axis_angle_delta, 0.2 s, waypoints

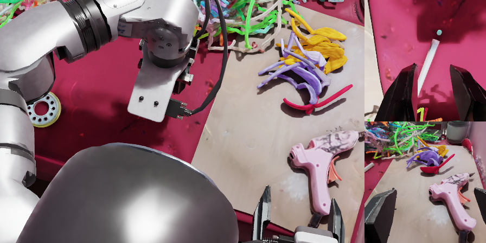R 163 -137 112, 94 17 -29, 18 -98 -2, 80. L 262 93 58, -16 2 -99, -4 100 3, 32. Camera 64 -12 775, 21 8 -97, 35 -94 0

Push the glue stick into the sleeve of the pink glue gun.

left position: 0.7 0.1 -1.0; rotation: 0.29 -0.12 -0.95 9.9; gripper: 3.2
